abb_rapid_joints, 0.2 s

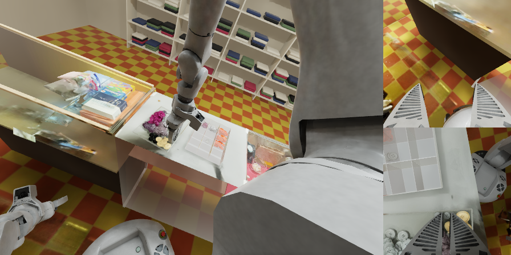R joints 81 8 166 -115 -33 5 -22, 419 -297 25, 0 0 -100, -53 85 0, 15. L joints 68 0 1 -101 1 54 0, 438 223 -247, 49 0 -87, -2 -100 -1, 119. Base. Head -34 51. Camera 60 -12 586, 50 -52 -70, -48 -83 27
T_ROB_R: MoveAbsJ [80.7,8.0,166.4,-115.3,-33.4,5.3,-22.1], vmax, fine, tool0;
T_ROB_R: g_MoveTo 15.5;
T_ROB_L: MoveAbsJ [68.2,-0.1,0.8,-101.4,0.9,54.0,-0.2], vmax, fine, tool0;
T_ROB_L: g_MoveTo 118.7;
Set_base [0.0,0.0,0.0];
Set_head [-33.7,51.5];

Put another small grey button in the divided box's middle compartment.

T_ROB_R: MoveAbsJ [80.3,8.6,166.3,-115.2,-32.7,4.7,-22.5], vmax, fine, tool0;
T_ROB_R: g_MoveTo 15.7;
Set_head [-33.6,51.3];
